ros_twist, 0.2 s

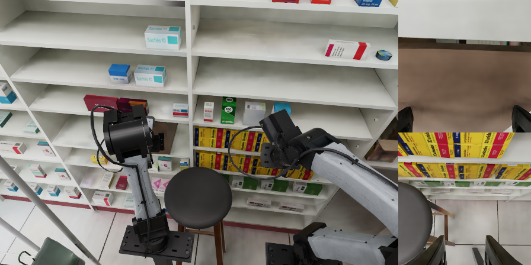R 230 -110 269, 56 0 -83, 1 -100 1, 33. L 392 326 134, 89 4 -45, 6 -100 2, 82. Camera -265 55 886, 68 8 -73, 12 -99 0

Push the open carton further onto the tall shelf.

right_twist: {linear: {x: 0.000, y: 0.000, z: 0.000}, angular: {x: 0.00, y: 0.00, z: 0.00}}
right_gripper: {position: 0.034}
left_twist: {linear: {x: 0.002, y: 0.001, z: 0.002}, angular: {x: 0.01, y: 0.00, z: -0.03}}
left_gripper: {position: 0.082}
